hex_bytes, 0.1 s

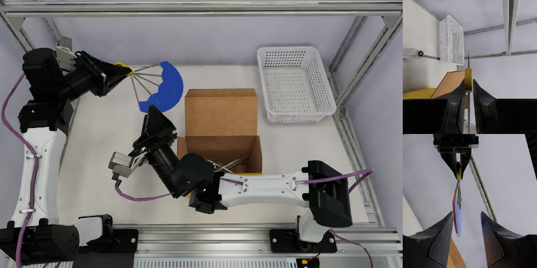R -126 545 380, -58 -27 77, 38 -92 -4, 39. L -200 534 510, 56 20 80, 36 -93 -2, 8. Camera 954, -1 86 51, 100 1 0

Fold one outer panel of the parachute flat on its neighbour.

80080182780080080085B8058017FF800806808FFF
